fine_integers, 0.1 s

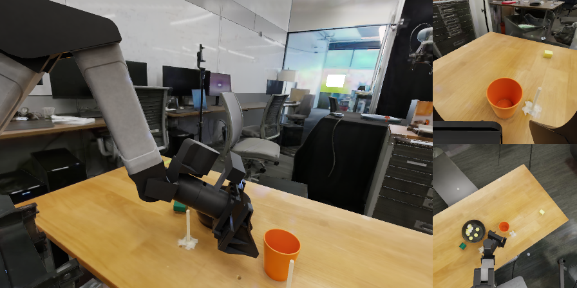R 431 -235 85, 60 -69 -41, -75 -66 2, 74. Camera 94 -414 401, 73 62 -29, 66 -75 6
43089,-23462,8493,21064,-9407,13558,7392

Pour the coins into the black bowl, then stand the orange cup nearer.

done
